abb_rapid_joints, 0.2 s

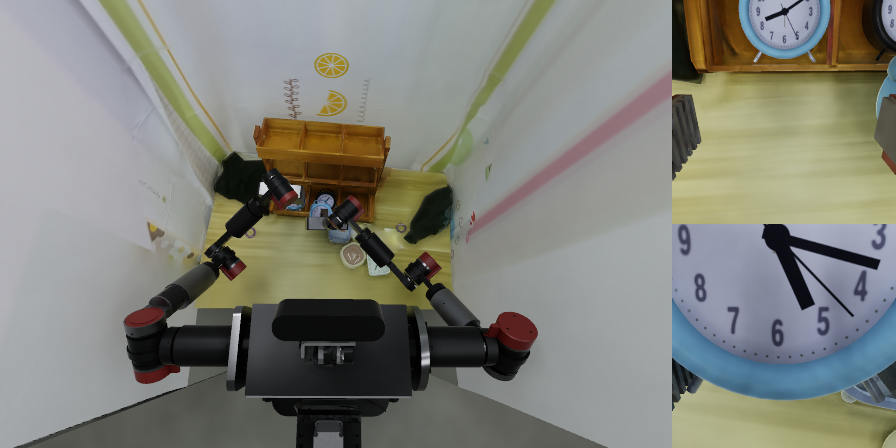R joints 142 -111 -129 -55 14 88 43, 416 38 101, 29 17 -94, 6 -99 -16, 70. L joints -126 -101 136 -86 -14 112 -46, 474 160 184, 16 -2 -99, -9 -100 0, 70. Camera 28 -3 1267, 32 -1 -95, 0 -100 1
T_ROB_R: MoveAbsJ [141.8,-111.3,-128.8,-54.6,14.0,87.6,43.2], vmax, fine, tool0;
T_ROB_R: g_MoveTo 69.8;
T_ROB_L: MoveAbsJ [-126.0,-101.1,136.4,-86.4,-13.6,111.7,-46.4], vmax, fine, tool0;
T_ROB_L: g_MoveTo 70.0;

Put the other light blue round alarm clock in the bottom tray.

T_ROB_R: MoveAbsJ [136.4,-100.9,-119.8,-59.8,6.6,82.1,36.6], vmax, fine, tool0;
T_ROB_R: g_MoveTo 55.8;
